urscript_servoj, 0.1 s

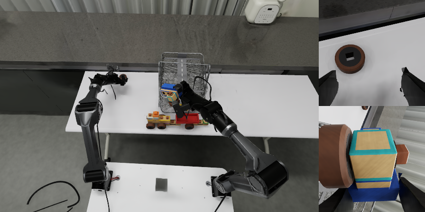R joints 33 76 -64 2 19 -100, 350 -66 297, 75 49 -45, 28 39 88, 52. L joints 10 138 -108 -52 36 64, 608 292 68, 66 -35 -67, -38 -92 10, 72. Camera -130 -2 938, 52 3 -85, 5 -100 -1
servoj([0.5817, 1.3329, -1.1191, 0.0312, 0.3391, -1.7495]) # right
rq_move(123) # right
servoj([0.1697, 2.4073, -1.8866, -0.9110, 0.6225, 1.1249]) # left
rq_move(70) # left

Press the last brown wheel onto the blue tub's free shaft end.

rq_move(158) # right
servoj([0.1829, 2.4036, -1.9149, -0.9457, 0.5568, 1.1986]) # left
rq_move(68) # left
